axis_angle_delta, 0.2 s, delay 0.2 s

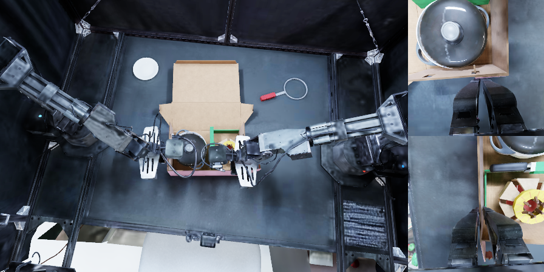R -104 -57 87, -15 25 -96, 99 11 -13, 4. L -90 165 85, 3 -34 -94, -100 -10 1, 0. Camera -243 30 897, 29 2 -96, 10 -99 1

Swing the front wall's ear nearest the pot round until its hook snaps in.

right position: -0.2 0.5 -0.3; rotation: -0.79 0.38 -0.48 0.8; gripper: 0.0
left position: 0.2 -1.4 0.2; rotation: -0.74 0.47 0.49 0.9
